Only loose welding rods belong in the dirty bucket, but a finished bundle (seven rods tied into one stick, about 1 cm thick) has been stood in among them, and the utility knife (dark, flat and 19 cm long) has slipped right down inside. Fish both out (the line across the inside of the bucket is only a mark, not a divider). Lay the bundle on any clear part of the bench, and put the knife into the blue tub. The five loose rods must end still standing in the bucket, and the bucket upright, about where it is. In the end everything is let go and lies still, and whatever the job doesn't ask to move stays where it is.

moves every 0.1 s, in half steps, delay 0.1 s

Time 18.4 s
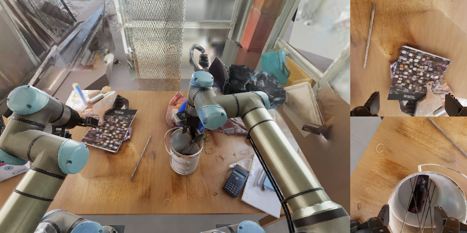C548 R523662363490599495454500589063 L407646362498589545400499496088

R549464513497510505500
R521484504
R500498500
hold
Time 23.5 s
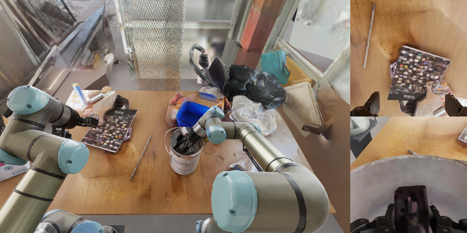C548 R506708368440576476465501594048 L407646362498589545400499496088

R493446500493500524490
R493446500493498524490
R494448501493498524490
R494448501493498524490
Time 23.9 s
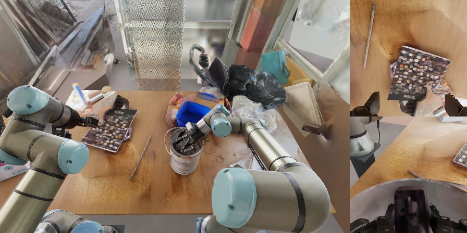C548 R504698367429565472464500593048 L407646362498589545400499496088

R496444499493498524490
R494438498493498524490
R489422498494498520490
R486414496493498514490
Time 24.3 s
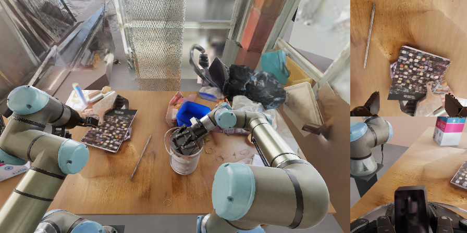C548 R503686367419550468463499593048 L407646362498589545400499496088

R483400493496498507490
R479394491
R475384491503500492490
R472380488504500486490
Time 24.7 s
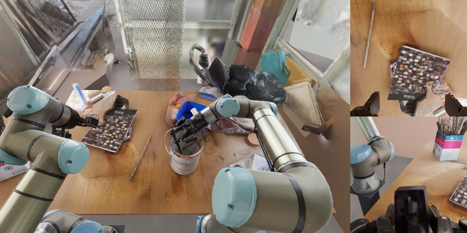C548 R499667365419548467462500592048 L407646362498589545400499496088

R472376488506500480490
R473376490508500481490
R494386520505502484490
R512394547504500491490
